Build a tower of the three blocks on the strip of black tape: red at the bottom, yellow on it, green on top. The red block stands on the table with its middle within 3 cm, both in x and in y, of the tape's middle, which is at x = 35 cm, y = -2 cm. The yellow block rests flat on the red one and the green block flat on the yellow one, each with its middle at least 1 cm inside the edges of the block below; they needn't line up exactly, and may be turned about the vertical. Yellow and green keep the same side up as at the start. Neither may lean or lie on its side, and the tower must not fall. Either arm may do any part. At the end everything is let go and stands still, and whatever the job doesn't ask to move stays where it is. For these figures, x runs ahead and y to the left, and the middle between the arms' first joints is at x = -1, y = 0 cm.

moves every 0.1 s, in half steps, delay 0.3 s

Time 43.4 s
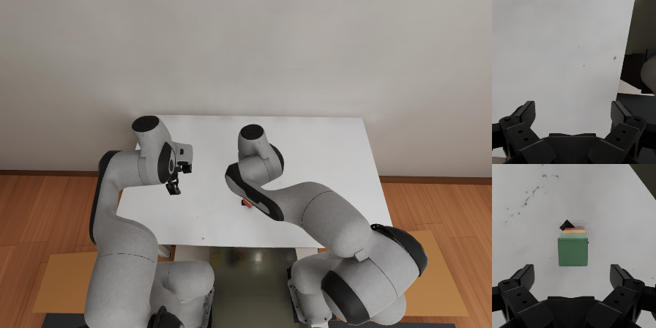C559 R502734368500600502430501428085e561639268 L436712356503600501508501400085e443647236

R506506495
R504506498
R502504498
R500504498
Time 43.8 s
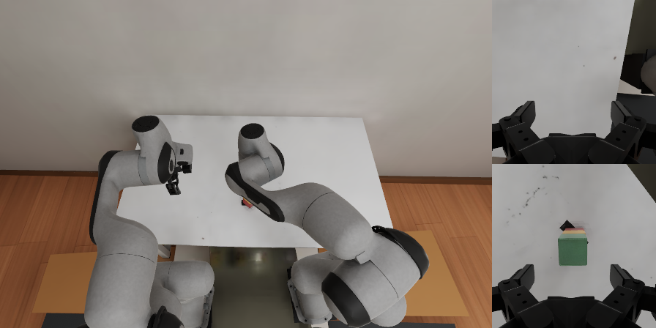C559 R502733368500600501430501428085e561639267 L436712356503600501508501400085e443647236

R500504498
R498504500
hold
hold
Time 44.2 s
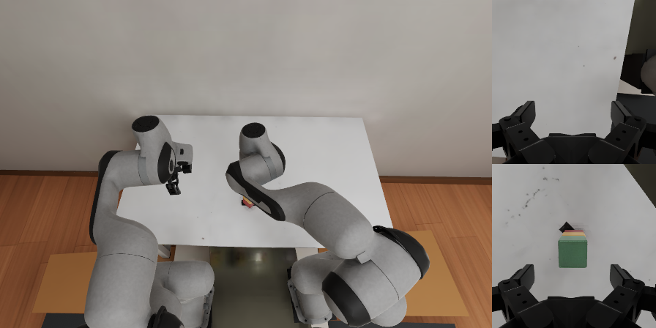C559 R503734368500600500431500427085e561639267 L436712356503600501508501400085e443647236

hold
hold
hold
hold
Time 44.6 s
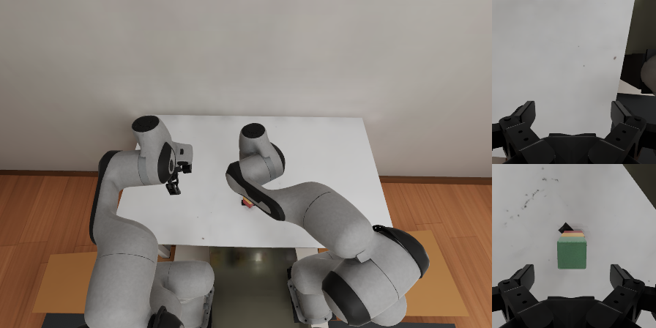C559 R503734367500600500431500427085e561639268 L436712356503600501508501400085e443647236

hold
hold
hold
hold
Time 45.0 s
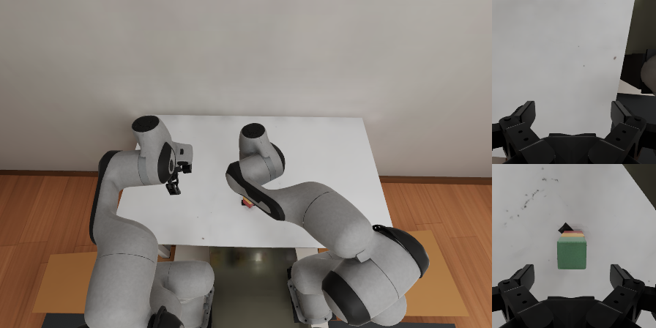C559 R503734367500600499431499427085e561639268 L436712356503600501508501400085e443647236

hold
hold
hold
hold
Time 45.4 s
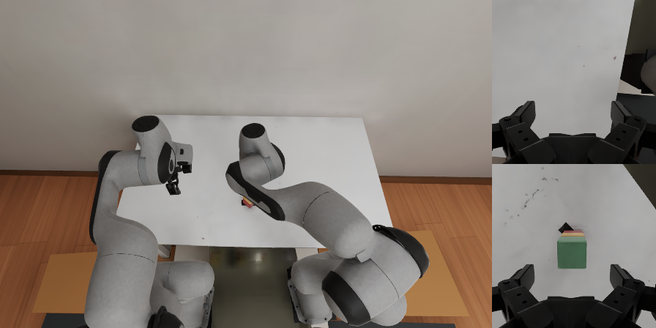C559 R503734368500600500431500427085e561639268 L436712356503600501508501400085e443647236

hold
hold
hold
hold
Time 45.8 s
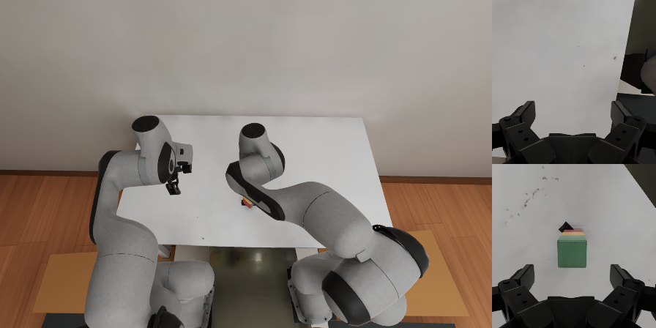C559 R503734368500600500431500427085e561639268 L436712356503600501508501400085e443647236

done
